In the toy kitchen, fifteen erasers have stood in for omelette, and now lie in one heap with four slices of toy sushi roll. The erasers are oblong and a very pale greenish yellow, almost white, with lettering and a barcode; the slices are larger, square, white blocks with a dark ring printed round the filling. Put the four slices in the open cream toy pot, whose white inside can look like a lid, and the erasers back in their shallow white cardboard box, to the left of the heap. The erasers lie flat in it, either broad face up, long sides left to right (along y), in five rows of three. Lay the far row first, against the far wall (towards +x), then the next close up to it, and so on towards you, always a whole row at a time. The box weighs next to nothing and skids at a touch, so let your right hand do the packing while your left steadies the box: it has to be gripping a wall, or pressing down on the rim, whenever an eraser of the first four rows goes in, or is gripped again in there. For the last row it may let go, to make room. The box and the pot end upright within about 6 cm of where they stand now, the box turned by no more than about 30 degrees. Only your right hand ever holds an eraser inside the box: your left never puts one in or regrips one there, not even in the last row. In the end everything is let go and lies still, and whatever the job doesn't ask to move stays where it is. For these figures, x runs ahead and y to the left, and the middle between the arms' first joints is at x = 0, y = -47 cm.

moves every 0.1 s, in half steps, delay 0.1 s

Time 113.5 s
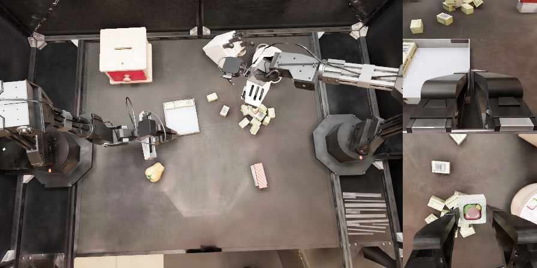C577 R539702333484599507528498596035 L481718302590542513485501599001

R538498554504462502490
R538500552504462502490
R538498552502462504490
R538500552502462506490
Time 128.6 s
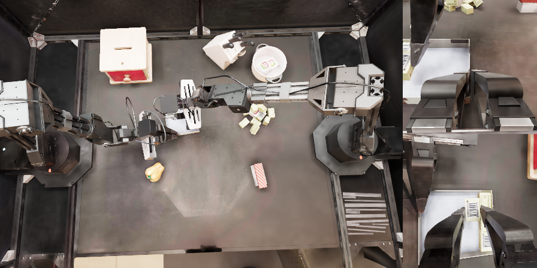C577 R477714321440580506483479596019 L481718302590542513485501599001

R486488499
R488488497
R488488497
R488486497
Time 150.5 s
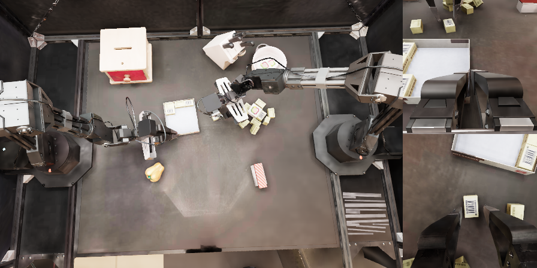C577 R515720319462591483455498589028 L481718302590542513485501599001

R492510496
R492506496
R492504498
R492504498
R492504498
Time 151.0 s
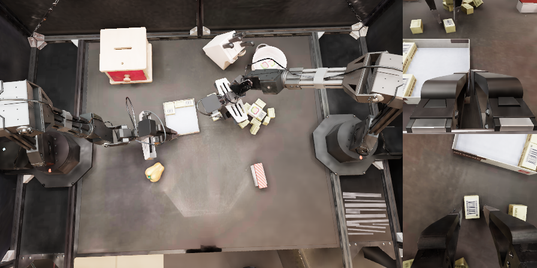C577 R515721319462591482455499589028 L481718302590542513485501599001

R494504498
R496502496
R498500496
hold
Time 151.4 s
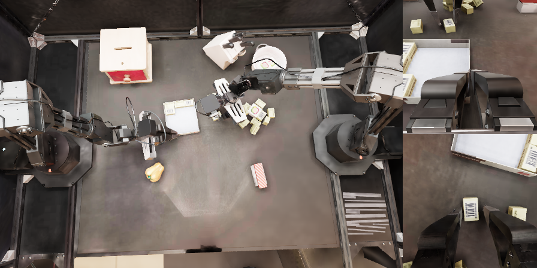C577 R514721319462591482454499589028 L481718302590542513485501599001

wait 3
R500502502
R500504500500500498500
hold
hold
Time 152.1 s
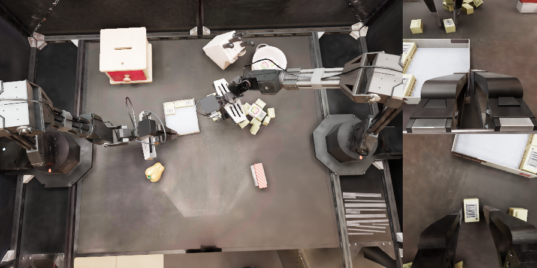C577 R514722318463591482454499589028 L481718302590542513485501599001

hold
hold
R500502500500502498482
R500502500500502500482
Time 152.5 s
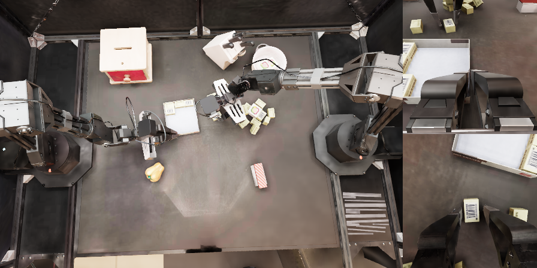C577 R514722318463591482454499589024 L481718302590542513485501599001

R500502500500500500490
R502502500500500500492
R502500500500500500492
R502500500500500500492
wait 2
R500470500502500506490
R500440500505500512490
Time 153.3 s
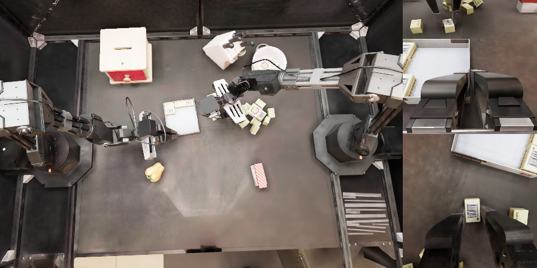C577 R514722318463591482455499589019 L481718302590542513485501599001

R470428499511512513490
R440432495514522511490
R416450490516522509490
R406460496518520509490
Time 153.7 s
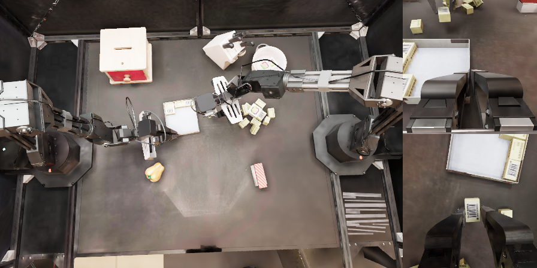C577 R508713318458590491464492593019 L481718302590542513485501599001

R412478500516518505490
R434486501512512505490
R446496508510510504490
R451504516508510502490
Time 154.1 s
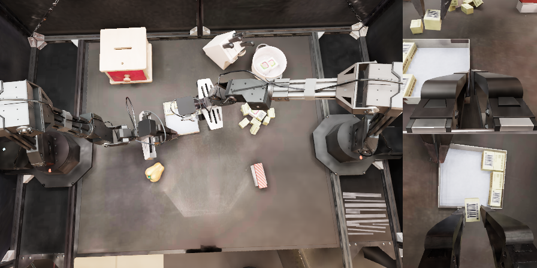C577 R495710317455589503475484595019 L481718302590542513485501599001

R455506516506508502490
R461504512506506504490
R468500509506504504490
R472496509504504504490
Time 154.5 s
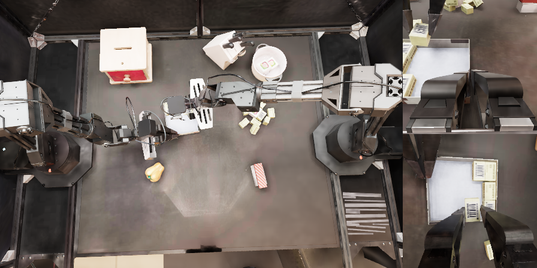C577 R489712320455589508480481596019 L481718302590542513485501599001

R474496507504504504490
R476494507504504504490
R476494505
R476494507504504504490
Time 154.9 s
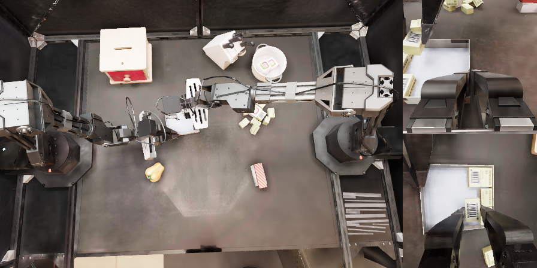C577 R486713321455589510482480596019 L481718302590542513485501599001

R480492505
R486492501
R488490499
R490488500
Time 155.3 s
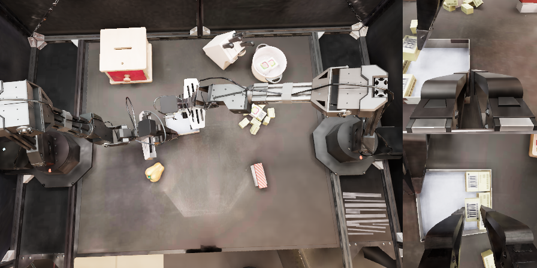C577 R484714322455588512484479596019 L481718302590542513485501599001

R492490500
R490488500
R494492500
R496492500
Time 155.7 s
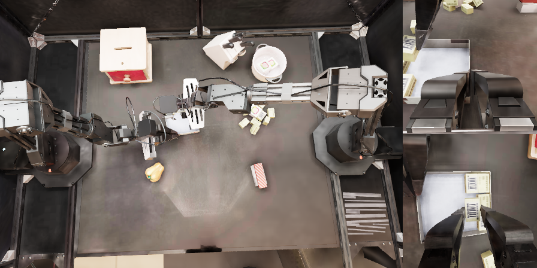C577 R484713322454588512484478596019 L481718302590542513485501599001

R498496502
R498496500
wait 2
R500504504
R500510508498500498490
R502514506
R504522506498502494490
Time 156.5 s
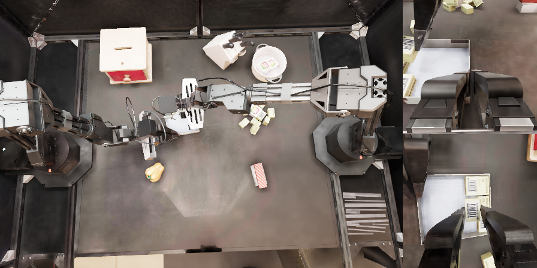C577 R483713322454588512484478596019 L481718302590542513485501599001

R506524508
R504524508
R504524508500502496490
R504520508
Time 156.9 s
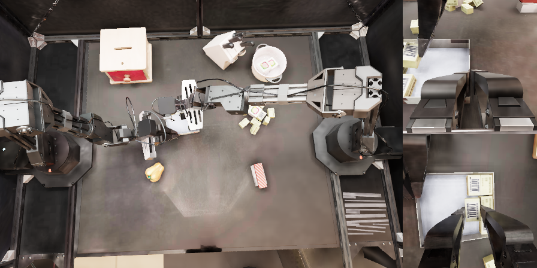C577 R483716322456589512484479596019 L481718302590542513485501599001

R504520508500500496490
R504520506
R502516508
R502510508
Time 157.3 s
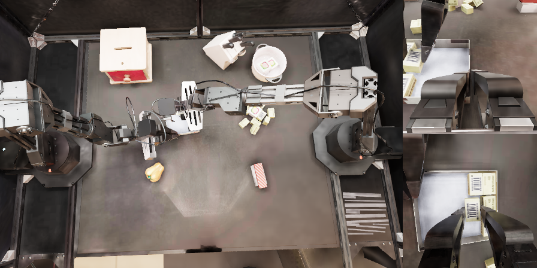C577 R483719322457589512483479596019 L481718302590542513485501599001

R504506508
R504504508
R504504508
R504504508
R502504504
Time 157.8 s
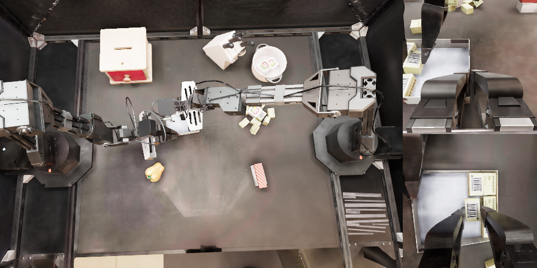C577 R483719322457589512483479596019 L481718302590542513485501599001

R502502502
hold
hold
R498502504
R496504506500502498490
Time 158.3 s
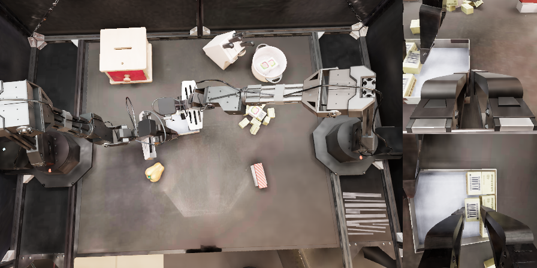C577 R483719322457590512483479596019 L481718302590542513485501599001

R496502508
R496500508
R496500506
R498500506
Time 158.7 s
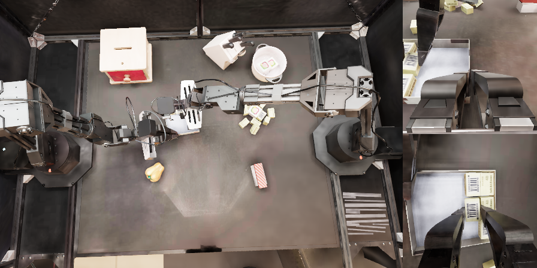C577 R483720323458590512484479596019 L481718302590542513485501599001

R500498504
hold
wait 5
R498498500500500502514
R500498500500500502508
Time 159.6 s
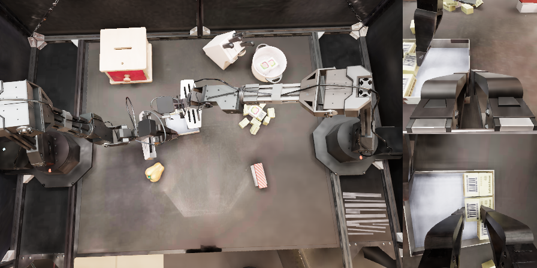C577 R482720324458590512484479597020 L481718302590542513485501599001

hold
hold
hold
hold
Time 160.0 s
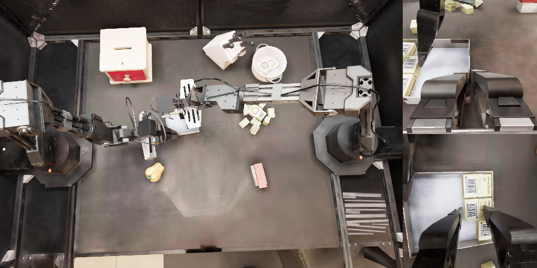C577 R482720324457590512484479597026 L481718302590542513485501599001

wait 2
R502486498
R500470498502500504500
R514456501502500506500
R526446503500502506500
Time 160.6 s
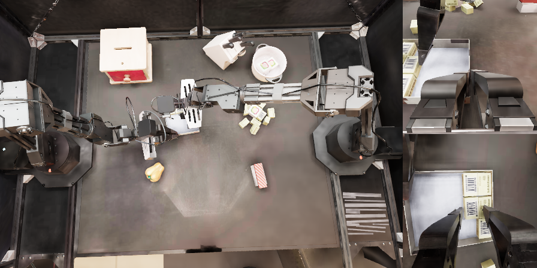C577 R483718324457590512484479597026 L481718302590542513485501599001

R547460516496496502500
R565478529492490496500
R557492531492492494500
R559494531490492494500
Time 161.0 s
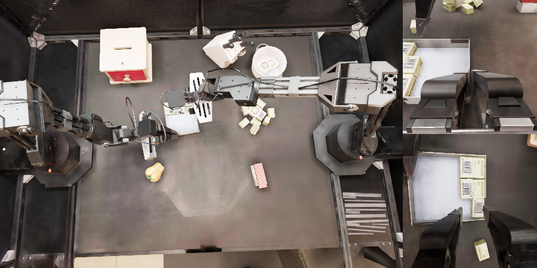C577 R491713327457590509480481596026 L481718302590542513485501599001

R563498527488488491500
R565498525488488491500
R547500520490494494500
R539498514492494496500
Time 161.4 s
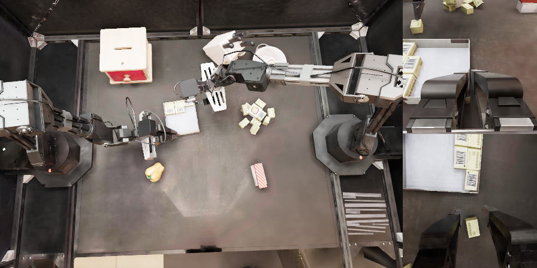C577 R501713332461592501473488595026 L481718302590542513485501599001

R538500508492492494500
R536500510494494496500
R532500511494496496500
R526498509496496496500
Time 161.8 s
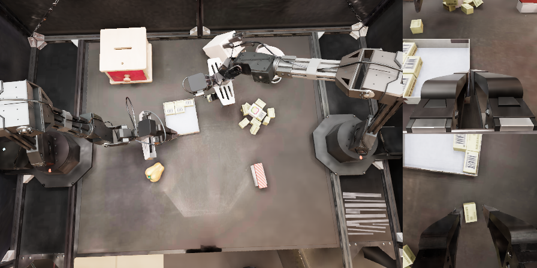C577 R507713335463593496468492594026 L481718302590542513485501599001

R520500505496496496500
R518500503496496498500
R518500503496496498500
R518500503496496498500
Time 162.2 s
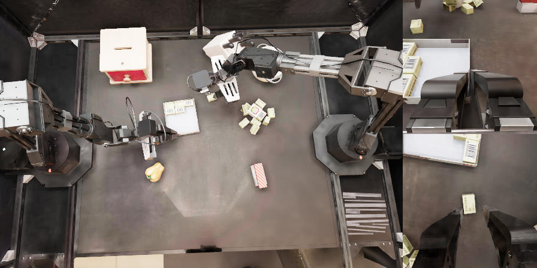C577 R511713336465593493466494594026 L481718302590542513485501599001

R516500503
R512500501
R506500498
R504502496
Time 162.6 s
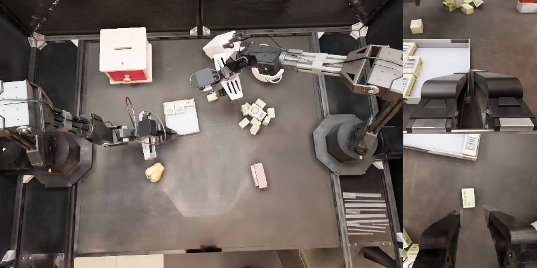C577 R513713337466594492465495593026 L481718302590542513485501599001

R504500496
R504500496
hold
hold
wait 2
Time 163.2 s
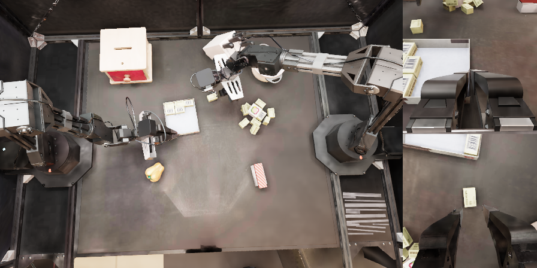C577 R513713337466594492464495593026 L481718302590542513485501599001

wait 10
R486510495498498498506
R476518493498496498506
R472522491498494496500
R478526491498496496500
R484528491
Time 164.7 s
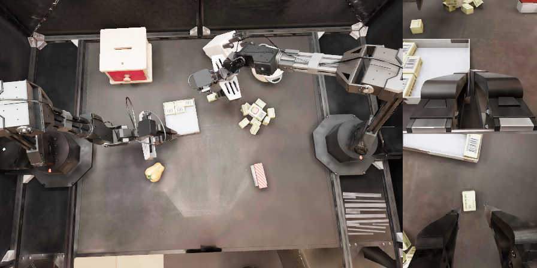C577 R511715337467594490463497593031 L481718302590542513485501599001

R490528496498498496500
R490520496
R490518496
R490520496498498496500
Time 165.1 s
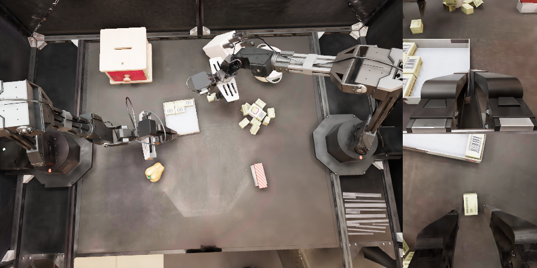C577 R511718336469594490463498593031 L481718302590542513485501599001

R490518496
R492520496
R492520496498498498500
R490516494
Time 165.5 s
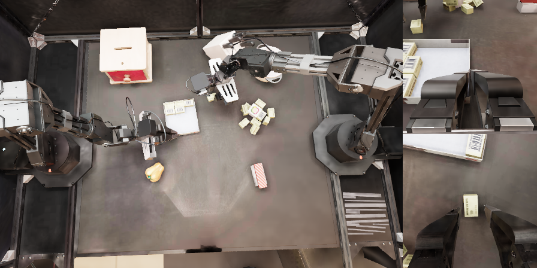C577 R511720336470595489462499593031 L481718302590542513485501599001

R490512496
R492508496
R492508496
R492506498
R492508496
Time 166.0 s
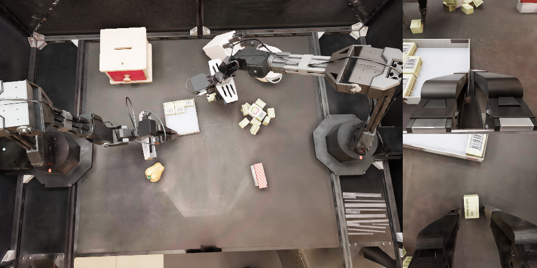C577 R511721336471595488462500593031 L481718302590542513485501599001

R494506496
R494502496
R496500498
hold
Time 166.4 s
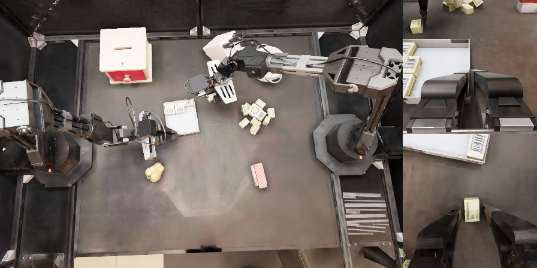C577 R510722336471595488462500592031 L481718302590542513485501599001

hold
hold
R502500502500502500478
R500500502500502500478
R500500502500500500488
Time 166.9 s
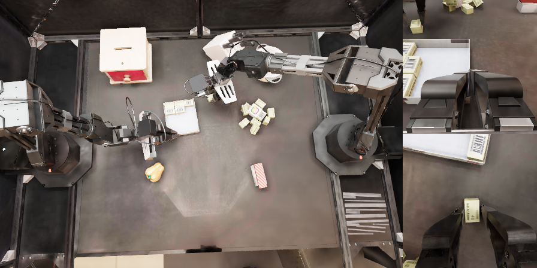C577 R510722335471595488462500592021 L481718302590542513485501599001

R502502500500500498492
R500500502500502500492
R500500502500500500492
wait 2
R500466502504500506490
R498430500507500512490
R485432475511508513490
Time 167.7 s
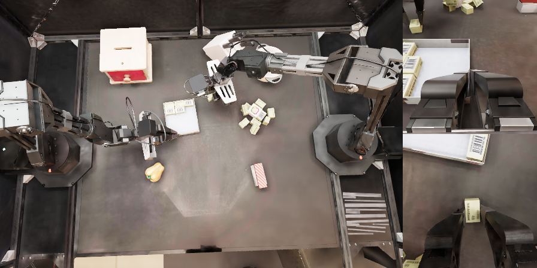C577 R509720336470595489462499592019 L481718302590542513485501599001

R472454447514514509490
R475478443512510505490
R473480441512508505490
R472476447514512505490
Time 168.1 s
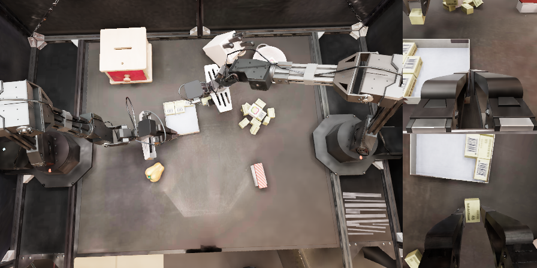C577 R504713328465594498469491595019 L481718302590542513485501599001

R472476449516514505490
R478478459512508505490
R473484485510504506490
R468488509508506506490
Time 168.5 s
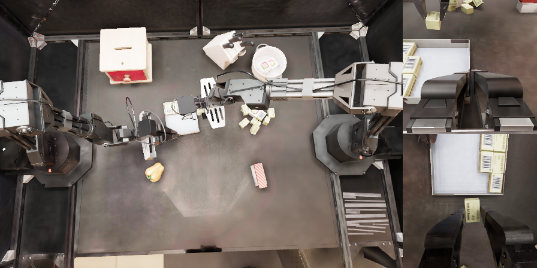C577 R500712319465593506477485596019 L481718302590542513485501599001

R467496517508506504490
R471504513506504502490
R476502507506502502490
R480502505
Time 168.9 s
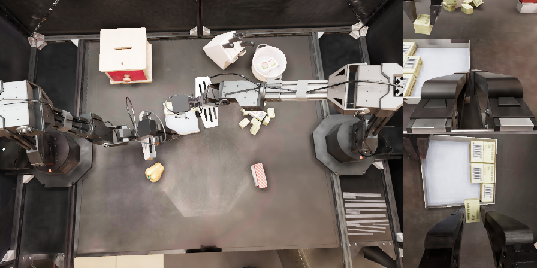C577 R495712322463592511481481596019 L481718302590542513485501599001

R480502503504502502490
R482502505
R482502505504504500490
R486500503
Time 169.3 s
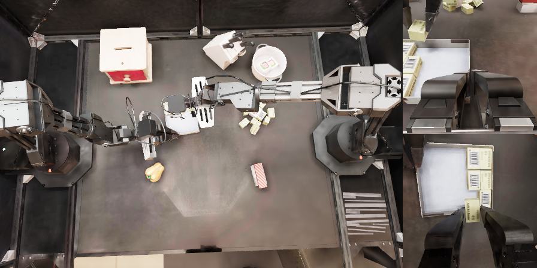C577 R493713323463592513483479596019 L481718302590542513485501599001

R492498500
R496498500
R496496500
R496496502
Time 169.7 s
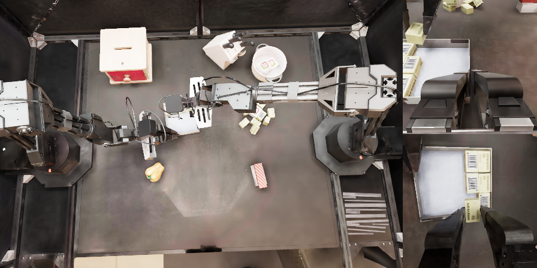C577 R491713323464592514484479596019 L481718302590542513485501599001

R498496502
R498496500
hold
R498496500
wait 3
R498502504
R496506508
R496510506
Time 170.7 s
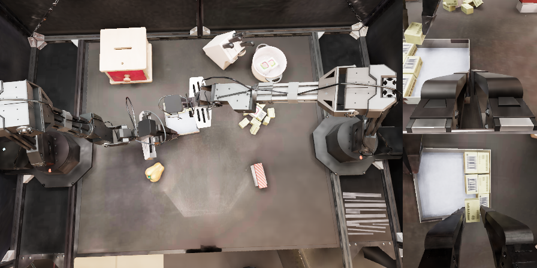C577 R491713323463592515484478596019 L481718302590542513485501599001

R500514508
R502514506500500498490
R502514506
R504522506500500494490
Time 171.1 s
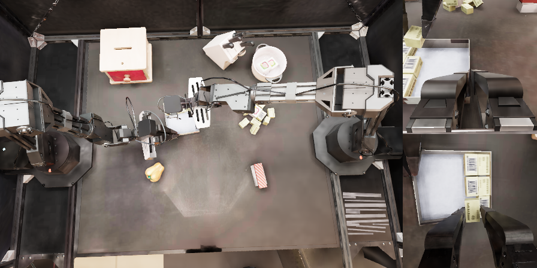C577 R490714323463592515484478596019 L481718302590542513485501599001

R504524506
R504522506
R502520504498500496490
R504522506
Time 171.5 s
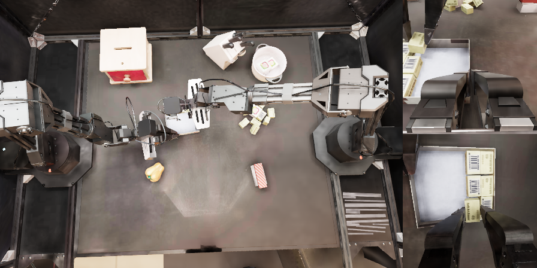C577 R490717323465592515483478596019 L481718302590542513485501599001

R504522506498500496490
R504518506
R502510506
R502504506
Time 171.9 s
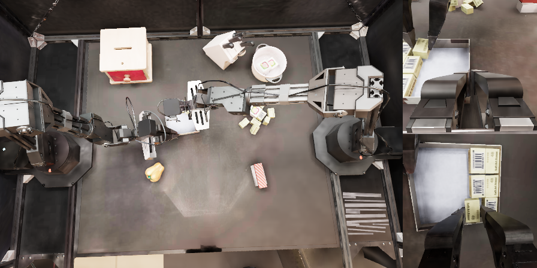C577 R491719323466593514482480596019 L481718302590542513485501599001

R504504506
R504504506
R504504506
R504504506
R502502506
R502502504
hold
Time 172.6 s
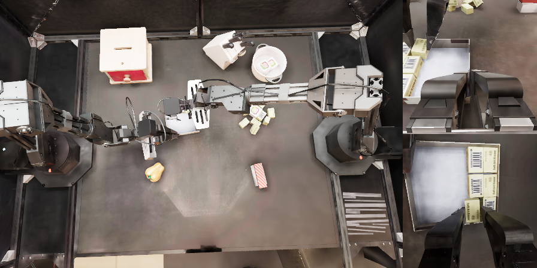C577 R491720323467593514483480596019 L481718302590542513485501599001

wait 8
R500500504
R498504508500502498490
R498502508
R498498510
R496496510
